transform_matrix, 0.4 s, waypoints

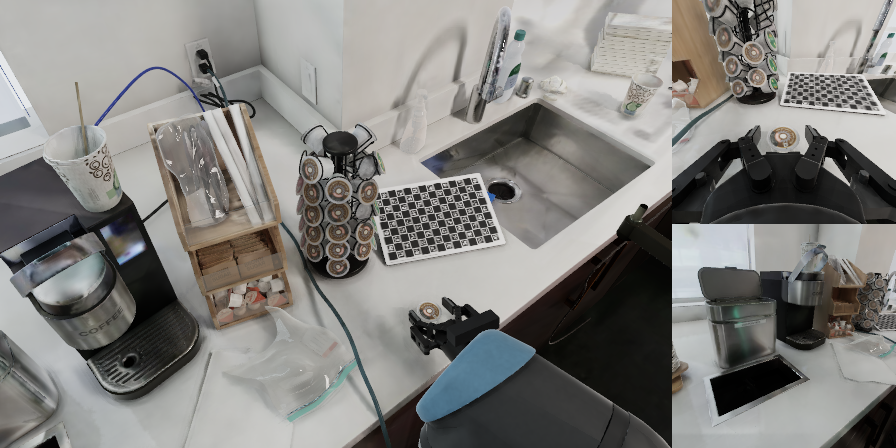R 439 -459 51, 91 -23 -34, -25 -97 0, 69. Camera 152 2 886, 53 -41 -75, -61 -79 0
matrix: 0.330 -0.247 0.911 0.439 -0.085 -0.969 -0.232 -0.459 0.940 -0.001 -0.341 0.051; gripper: 0.069

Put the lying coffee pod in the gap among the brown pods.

matrix: 0.325 -0.245 0.913 0.437 -0.085 -0.970 -0.229 -0.461 0.942 -0.003 -0.336 0.052; gripper: 0.070
